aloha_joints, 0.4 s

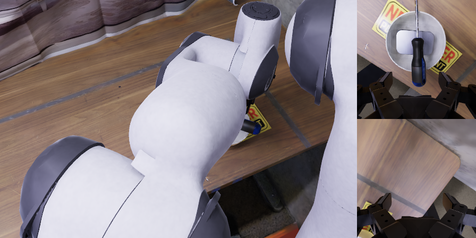R joints 6 18 -51 -127 20 137 -45, 387 -631 155, -1 -1 -100, -85 -53 1, 85. L joints -63 39 9 -85 -12 125 -131, 397 -352 150, -4 -6 -100, 60 -80 2, 76. Camera 12 19 897, 49 -23 -84, -43 -90 0
[-1.096, 0.683, 0.160, -1.484, -0.201, 2.177, -2.290, 0.90, 0.110, 0.311, -0.895, -2.222, 0.341, 2.388, -0.783, 1.00]

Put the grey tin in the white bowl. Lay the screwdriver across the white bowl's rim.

[-1.125, 0.322, 0.188, -1.966, -0.157, 2.282, -2.282, 1.00, 0.110, 0.311, -0.895, -2.222, 0.341, 2.388, -0.781, 1.00]
